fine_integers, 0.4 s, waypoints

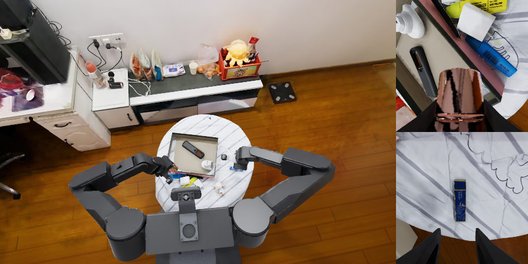R 308 -276 101, 0 1 -100, 97 -23 0, 37. L 320 100 130, 18 -44 -88, -45 76 -47, 46. Camera -14 -35 1238, 43 -3 -90, -8 -100 -1
30798,-27590,10118,-24608,-19459,-96,3689,32009,9958,13019,-7711,28884,-7428,4575

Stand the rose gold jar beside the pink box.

30771,-27584,10099,-24626,-19438,-76,3762,35870,11988,12965,-1419,29074,-5877,107
